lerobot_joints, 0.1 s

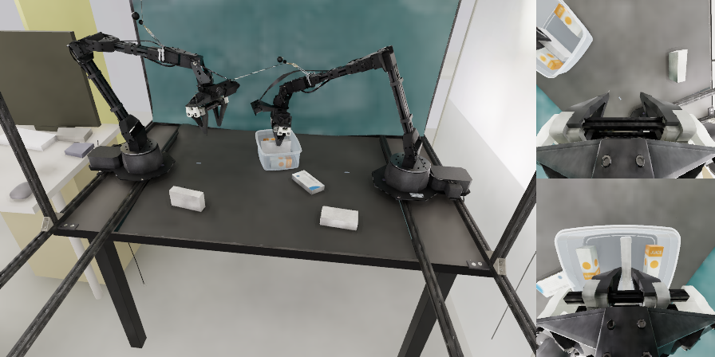R joints -23 27 -1 7 58 -44, 174 -12 64, -5 15 -99, 96 29 0, 14. L joints 6 -21 33 -5 70 33, 11 187 187, -8 -16 -98, -91 42 0, 63. Camera -985 -125 665, 83 11 -55, 13 -99 0
{"right_j1.pos": -23.3, "right_j2.pos": 26.6, "right_j3.pos": -0.7, "right_j4.pos": 6.6, "right_j5.pos": 58.2, "right_j6.pos": -43.8, "right_grip.pos": 23, "left_j1.pos": 6.2, "left_j2.pos": -21.4, "left_j3.pos": 32.9, "left_j4.pos": -4.9, "left_j5.pos": 70.1, "left_j6.pos": 32.7, "left_grip.pos": 100}

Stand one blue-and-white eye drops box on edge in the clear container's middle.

{"right_j1.pos": -23.4, "right_j2.pos": 26.6, "right_j3.pos": 0.2, "right_j4.pos": 6.5, "right_j5.pos": 57.4, "right_j6.pos": -43.5, "right_grip.pos": 0, "left_j1.pos": 6.2, "left_j2.pos": -21.4, "left_j3.pos": 32.9, "left_j4.pos": -4.9, "left_j5.pos": 70.1, "left_j6.pos": 32.7, "left_grip.pos": 100}
